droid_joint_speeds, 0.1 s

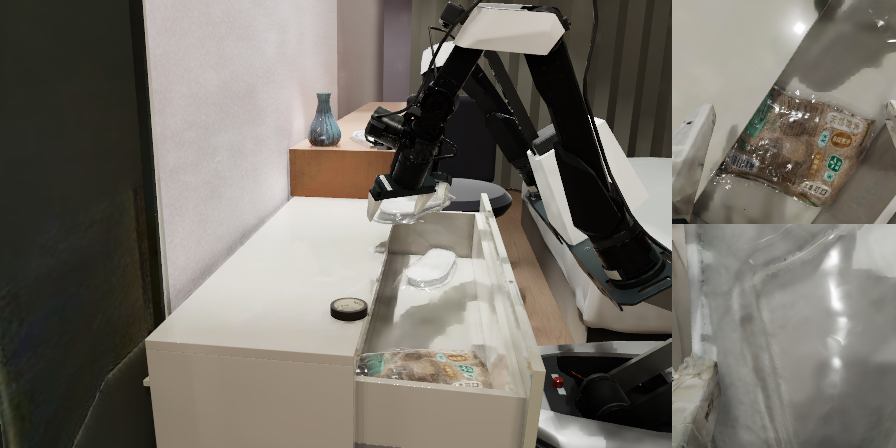R joints 46 95 -51 0 -11 -34, 276 -83 342, 15 38 -91, 92 -38 -1, 82. L joints -18 79 -52 8 -14 42, 333 193 404, 27 -46 -85, -85 -52 2, 100. Camera 321 1316 699, 11 -95 -28, -99 -11 -1

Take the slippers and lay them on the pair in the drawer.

[0.05, -0.06, 0.20, -0.23, -0.23, 0.44, 0.60, 0.36, 0.02, -0.06, 0.08, -0.03, -0.17, 0.00]
